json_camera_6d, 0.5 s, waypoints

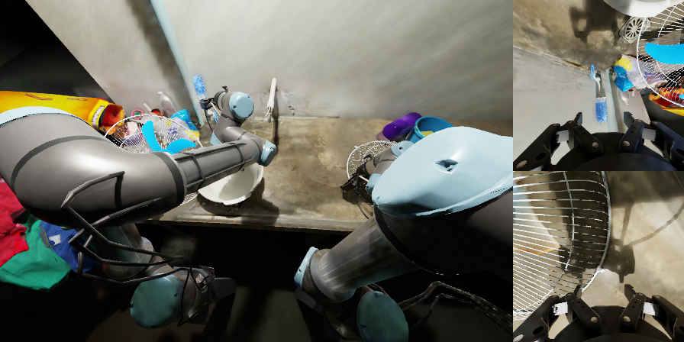R 423 52 820, -11 36 93, -74 59 -32, 88. L -189 -320 782, -48 -39 78, -85 44 -30, 87. Camera 772, -5 -51 -86
{"right": {"position": [0.423, 0.052, 0.820], "rotation": [0.662, 0.723, -0.197, -0.741, 0.592, -0.317], "gripper": 0.088}, "left": {"position": [-0.189, -0.320, 0.782], "rotation": [0.225, 0.810, 0.542, -0.848, 0.436, -0.300], "gripper": 0.087}}

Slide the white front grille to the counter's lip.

{"right": {"position": [0.426, 0.050, 0.809], "rotation": [0.660, 0.725, -0.198, -0.743, 0.591, -0.315], "gripper": 0.088}, "left": {"position": [-0.189, -0.320, 0.782], "rotation": [0.225, 0.810, 0.542, -0.848, 0.437, -0.300], "gripper": 0.087}}
